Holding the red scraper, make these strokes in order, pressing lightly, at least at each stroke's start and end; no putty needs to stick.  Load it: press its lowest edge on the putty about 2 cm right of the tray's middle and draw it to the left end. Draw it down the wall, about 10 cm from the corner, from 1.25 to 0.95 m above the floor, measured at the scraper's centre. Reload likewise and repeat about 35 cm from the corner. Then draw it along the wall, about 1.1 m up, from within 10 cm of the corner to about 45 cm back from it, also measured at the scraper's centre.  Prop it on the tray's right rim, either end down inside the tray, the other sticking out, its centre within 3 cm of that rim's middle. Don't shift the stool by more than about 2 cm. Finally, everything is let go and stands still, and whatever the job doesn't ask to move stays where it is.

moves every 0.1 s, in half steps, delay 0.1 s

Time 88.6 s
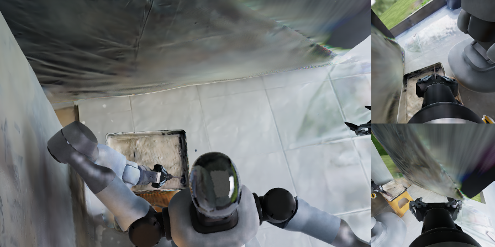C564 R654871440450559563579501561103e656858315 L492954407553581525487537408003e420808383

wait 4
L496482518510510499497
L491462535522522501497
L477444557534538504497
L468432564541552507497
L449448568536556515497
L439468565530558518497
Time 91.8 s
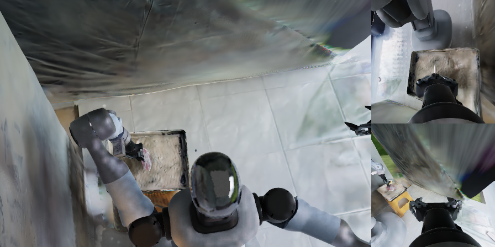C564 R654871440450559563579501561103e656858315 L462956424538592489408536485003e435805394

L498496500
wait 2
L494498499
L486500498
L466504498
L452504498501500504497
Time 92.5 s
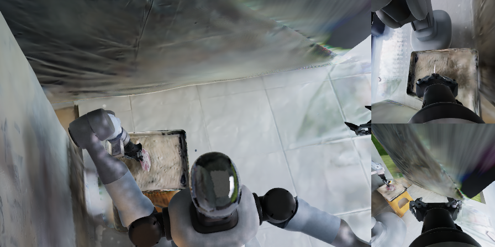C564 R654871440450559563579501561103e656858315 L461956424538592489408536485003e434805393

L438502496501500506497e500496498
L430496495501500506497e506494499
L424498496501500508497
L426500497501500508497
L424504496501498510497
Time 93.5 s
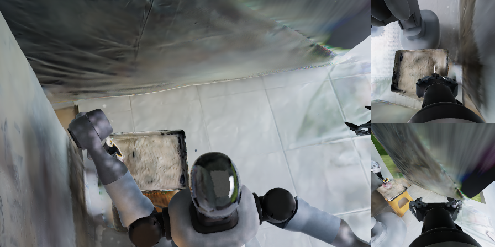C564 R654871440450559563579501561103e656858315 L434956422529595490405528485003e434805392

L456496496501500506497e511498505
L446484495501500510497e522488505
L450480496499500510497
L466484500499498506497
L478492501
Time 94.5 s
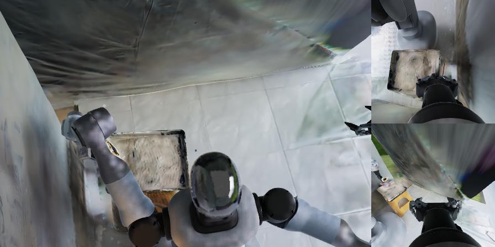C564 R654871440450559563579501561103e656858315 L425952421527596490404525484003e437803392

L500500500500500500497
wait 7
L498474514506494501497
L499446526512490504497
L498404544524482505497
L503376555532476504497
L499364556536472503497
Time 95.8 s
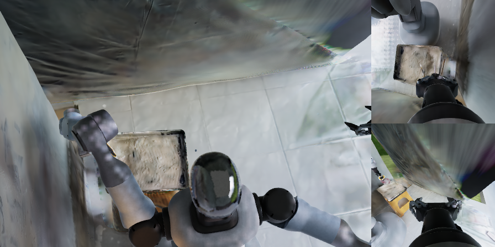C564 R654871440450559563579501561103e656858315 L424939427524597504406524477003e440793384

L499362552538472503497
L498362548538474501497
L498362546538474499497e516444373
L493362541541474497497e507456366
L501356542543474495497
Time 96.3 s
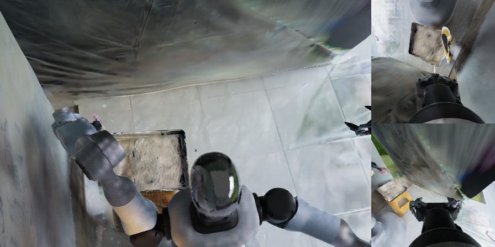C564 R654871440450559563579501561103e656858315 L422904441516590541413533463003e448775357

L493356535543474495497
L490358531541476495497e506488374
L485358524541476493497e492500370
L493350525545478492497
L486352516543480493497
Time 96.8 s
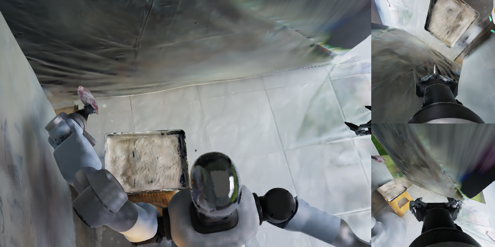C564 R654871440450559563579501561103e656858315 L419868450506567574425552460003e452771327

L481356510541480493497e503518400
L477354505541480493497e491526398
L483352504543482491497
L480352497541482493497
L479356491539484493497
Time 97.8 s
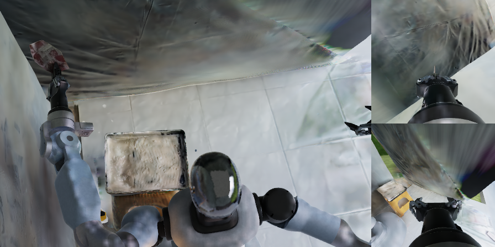C564 R654871440450559563579501561103e656858315 L404796448479504598445582485003e454781291

L490434487516496498497
L497466494508498499497e484514486
L500482498e483512490
L506490501
L504492499
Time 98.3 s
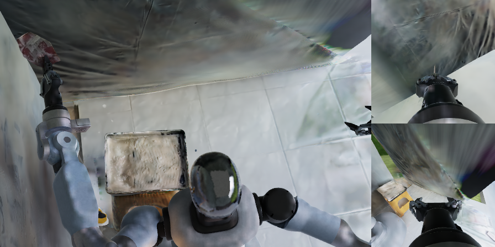C564 R654871440450559563579501561103e656858315 L402785445475495597447584491003e452783288

L504492499
L502494500
hold
hold
hold
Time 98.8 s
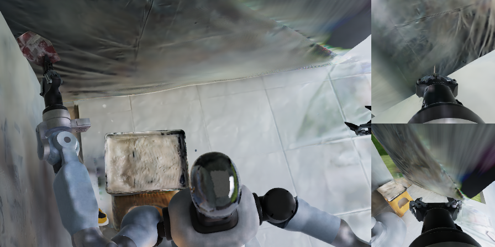C564 R654871440450559563579501561103e656858315 L402784445475494597446584492003e452783288

hold
L494500499
L488500498
L486502498
L486504498
L484504498e482508498
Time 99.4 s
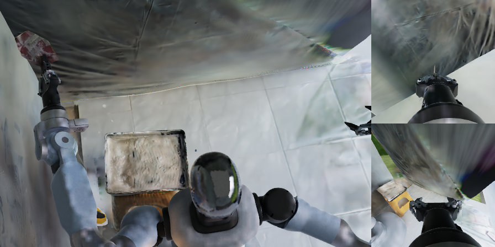C564 R654871440450559563579501561103e656858315 L400783445476493597446584492003e451784288

L486504498e482508498
L486500498
L482500498
L484502498
L488504498
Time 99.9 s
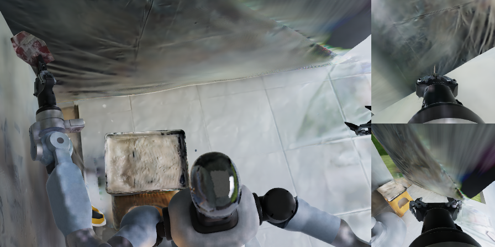C564 R654871440450559563579501561103e656858315 L397783445476493597446584492003e448785287

L490504499
L488504498
L488504498
L488504500
L488504500
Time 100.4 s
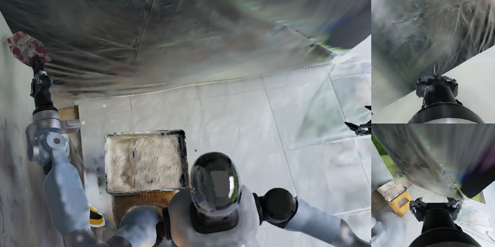C564 R654871440450559563579501561103e656858315 L395783444476493597446584492003e447785288

L488504498
L490506499
L490504499
L488504498
L488504498
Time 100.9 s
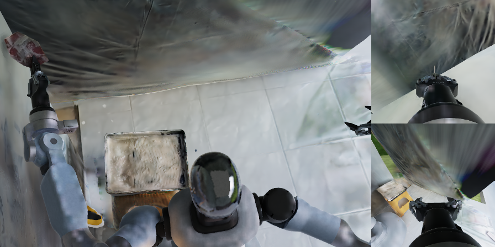C564 R654871440450559563579501561103e656858315 L393783444476493597446584492003e446785288

L488506500
L490506501
L488504498
L486504498
L500500500500500500497
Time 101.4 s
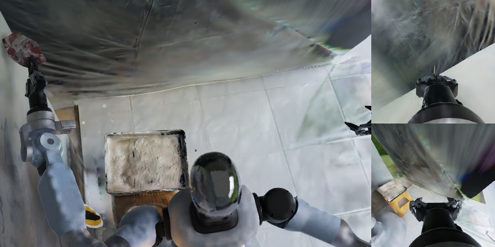C564 R654871440450559563579501561103e656858315 L392783444477493597446584493003e446786288

hold
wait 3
L500512500
L500522502
L503552504496500498497
L507574505494500497497
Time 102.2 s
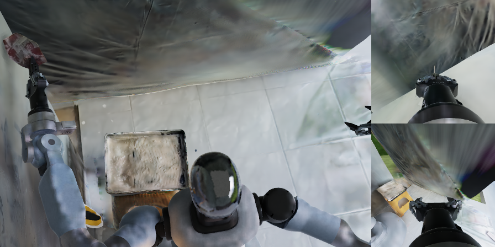C564 R654871440450559563579501561103e656858315 L392786444476493597446584493003e445786288

L507596507492500497497
L503608506492500497497
L501614504491500495497
L502614502491500495497e485492524
L502612502490500497497e484490528
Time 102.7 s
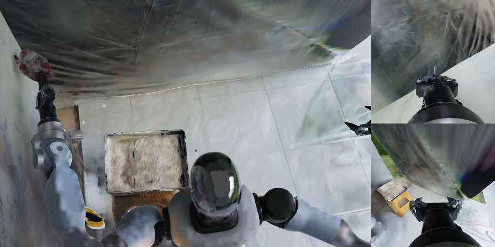C564 R654871440450559563579501561103e656858315 L393806445475498597447584489003e442786290

L502616500488500496497
L502614498488500496497
L502612498488500496497
L500612498489502495497
L500614498489502495497
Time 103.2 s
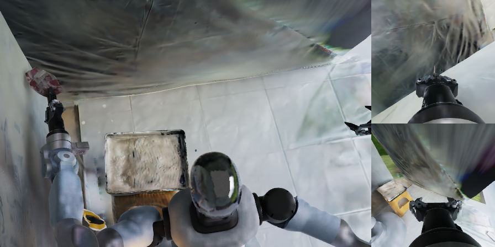C564 R654871440450559563579501561103e656858315 L393835445475506597449584481003e435785298

L498602498488500496497e472496547
L501592496488502496497e478494548
L498566498490502499497
L498544498494500497497
L500520498
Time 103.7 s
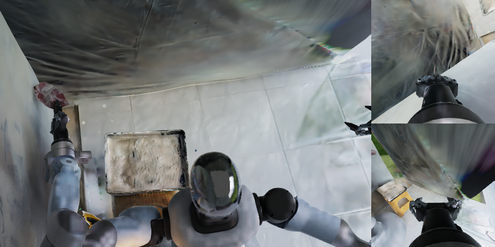C564 R654871440450559563579501561103e656858315 L392855445476514596450583475003e428785307

L502510498
L502504500
L502504500
L502504500
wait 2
L498504500
L494506499
L490506497
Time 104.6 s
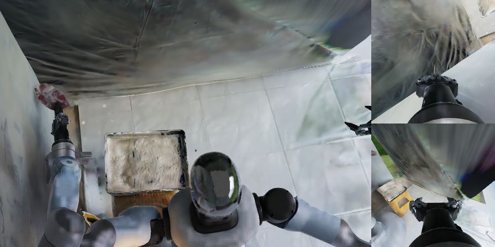C564 R654871440450559563579501561103e656858315 L392857445477515596451583475003e427785308

L490506497
L490508499
L486510498
L484508496
L482508496
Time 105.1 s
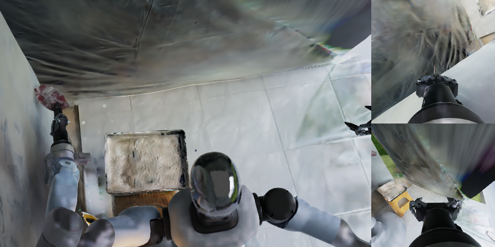C564 R654871440450559563579501561103e656858315 L392859445478515596450583476003e426786308

L500500500500500500497
hold
hold
hold
hold
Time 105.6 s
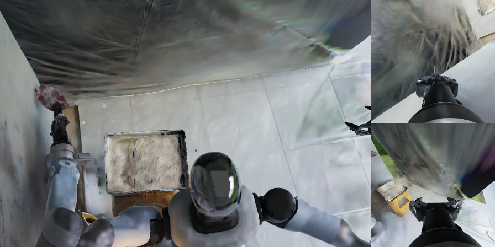C564 R654871440450559563579501561103e656858315 L392859445478515596450583476003e425786308

L518520504492508503497
L537540511481516506497
L563570512467528508497
L579590512458536511497
L584598507456538513497
L586598505456540511497e523474586
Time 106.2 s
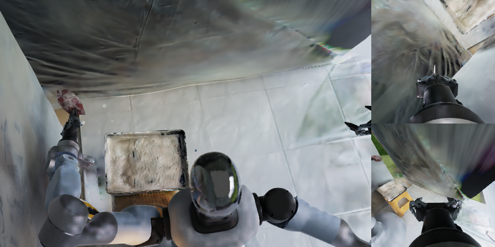C564 R654871440450559563579501561103e656858315 L407875447498539592439572468003e429781318

L587598499457540509497e520480593
L586600493455540508497
L582602486455540506497
L581600482457540507497
L578602476457538505497
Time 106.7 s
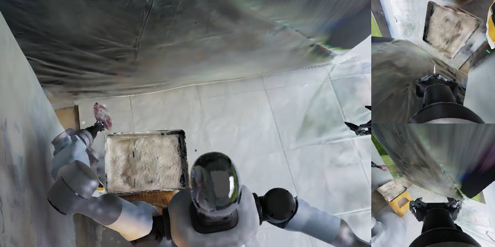C564 R654871440450559563579501561103e656858315 L430901444524573564422554468003e433779341

L578604472457536503497
L573606465458534501497
L572606461460534501497
L566610460462532501497
L562612460461530503497e524562626
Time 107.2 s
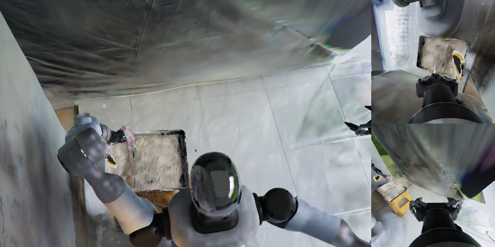C564 R654871440450559563579501561103e656858315 L449928435536590523412541477003e435786369

L554610458463528503497e525570618
L552606458467528502497
L538578469478518501497
L527552477486512500497
L511522489492506499497
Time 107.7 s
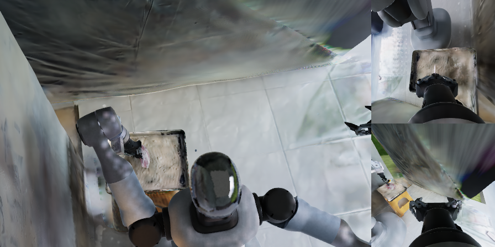C564 R654871440450559563579501561103e656858315 L461952425536593490407534486003e440801393

L504508497e492510503
Le490502497
hold
hold
hold
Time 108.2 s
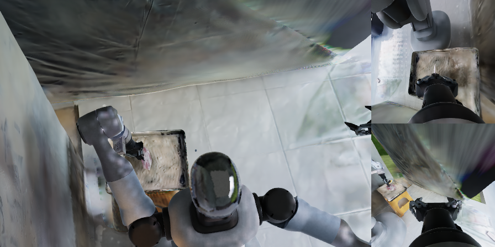C564 R654871440450559563579501561103e656858315 L462954425536593488407534487003e440803395

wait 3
L500502500
L498506502
L498508502
L500510502
L500510502
L500510502e486508498
L500500500
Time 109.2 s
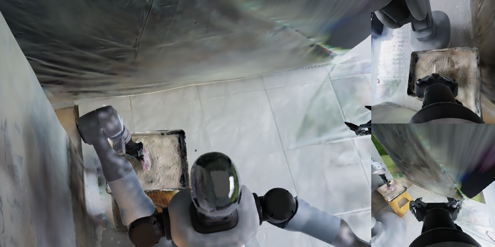C564 R654871440450559563579501561103e656858315 L462956425536592487407534487003e440805396

hold
L500500500
L498498500
L498496500
L498496500
hold
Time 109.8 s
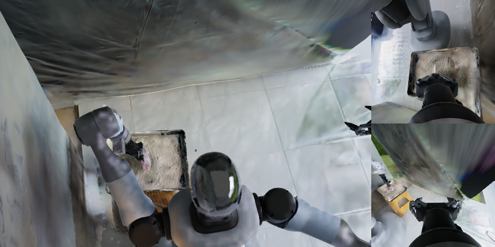C564 R654871440450559563579501561103e656858315 L462955425536592487407535487003e438805395

L492498499
L484502498
L466504498499498504497
L452506498501498506497
L438502496501498506497
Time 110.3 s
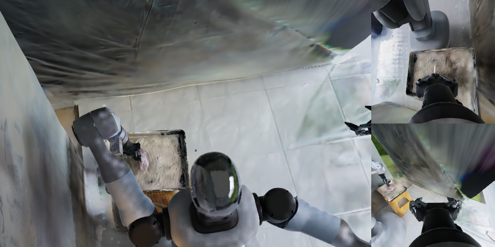C564 R654871440450559563579501561103e656858315 L458955424535593488407534487003e436805394

L428498497501498508497
L422500496501498510497e501494496
L428500495501498510497e506494499
L426502495501498510497
L406506494502498514497
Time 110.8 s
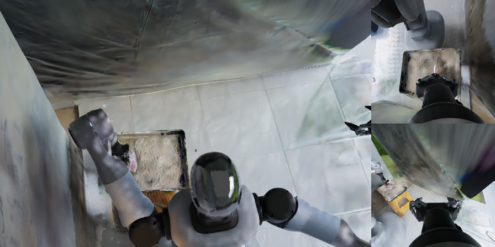C564 R654871440450559563579501561103e656858315 L446955423533594489406531486004e434804392

L424508496502498514500e507500505
L432504497500498514494e517498510
L430502497500498514493
L428502495500498514493
L450490496501498508494
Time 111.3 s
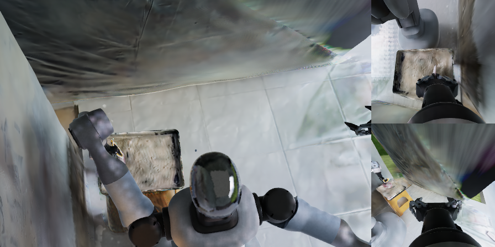C564 R654871440450559563579501561103e656858315 L433956422526596490404524485004e435804392

L458480497501500508500e514486498
L464478499501498506500e520486501
L476484501
L480492499
L486496502
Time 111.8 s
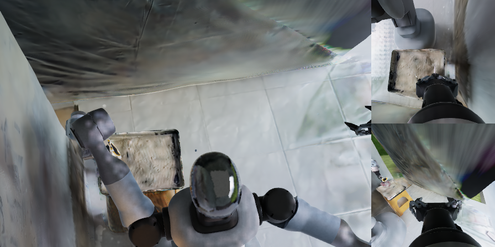C564 R654871440450559563579501561103e656858315 L425953421522597491403520484003e436802392

L492498501
L494502501e509500505
L494506501e511500505
L494508499
L500500500
